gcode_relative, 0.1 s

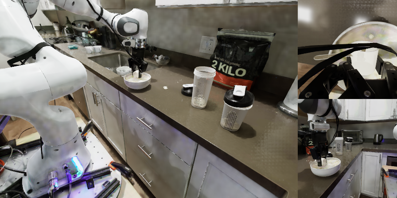R 486 219 72, -7 5 -100, 18 -98 -6, 45. Camera -23 -491 408, 56 66 -50, 76 -65 0

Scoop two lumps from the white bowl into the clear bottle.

G91 G1 X2.4 Y0.1 Z0.1 A-0.1 B-0.2 C0.0 S4.9
